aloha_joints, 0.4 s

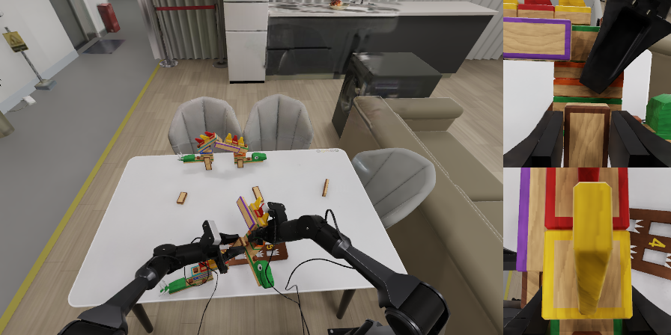R joints 32 85 -64 35 43 4, 276 -14 209, 24 62 -75, 24 -78 -57, 31. L joints -12 80 -36 85 -53 -60, 259 50 208, 31 -89 -34, -93 -35 8, 31. Camera -68 23 907, 69 -3 -72, -5 -100 0
[-0.217, 1.388, -0.628, 1.487, -0.929, -1.051, 0.38, 0.566, 1.484, -1.115, 0.603, 0.748, 0.072, 0.39]

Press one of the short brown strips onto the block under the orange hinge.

[-0.228, 1.400, -0.626, 1.470, -0.926, -1.030, 0.00, 0.566, 1.484, -1.115, 0.603, 0.748, 0.072, 0.00]
